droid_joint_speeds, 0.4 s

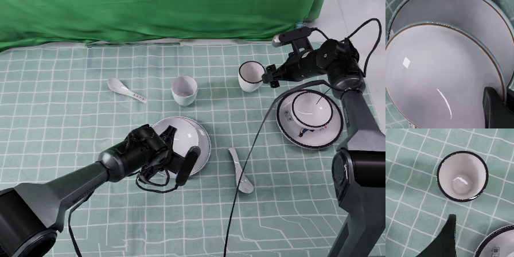R joints -4 118 -99 17 48 -32, 505 -259 137, 42 26 -87, 38 -92 -9, 82. L joints -46 104 -70 13 47 68, 298 45 73, 26 -6 -96, -83 49 -26, 6. Camera -12 -10 885, 43 -3 -90, -1 -100 2

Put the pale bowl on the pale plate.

[0.22, 0.06, -0.16, -0.30, 0.05, 0.45, 0.00, 0.00, 0.00, 0.00, 0.00, 0.00, 0.00, 1.00]
